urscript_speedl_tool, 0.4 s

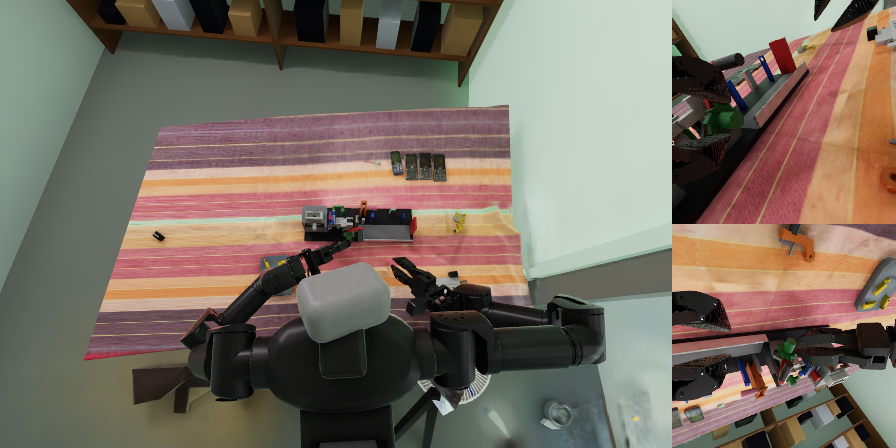R 194 1169 212, -59 50 63, 13 -72 68, 26. L 19 1207 300, 66 57 49, -66 75 1, 36. Camera 1286, -1 96 30, 100 2 0

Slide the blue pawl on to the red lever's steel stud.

speedl(in_tool([-0.034, -0.011, -0.050, 0.10, -0.05, 0.05]), a=5) # right
rq_move(182) # right
speedl(in_tool([0.000, 0.002, -0.045, 0.00, 0.00, 0.00]), a=5) # left
rq_move(152) # left
